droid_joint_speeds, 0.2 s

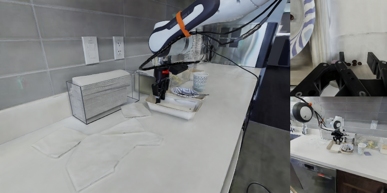R joints -1 41 0 -81 0 121 -20, 721 -19 30, -3 0 -100, -31 95 1, 44. Camera 231 483 329, 72 -59 -38, -63 -78 1

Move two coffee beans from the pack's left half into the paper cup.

[0.01, 0.06, 0.00, 0.06, 0.00, 0.00, 0.01, 0.50]
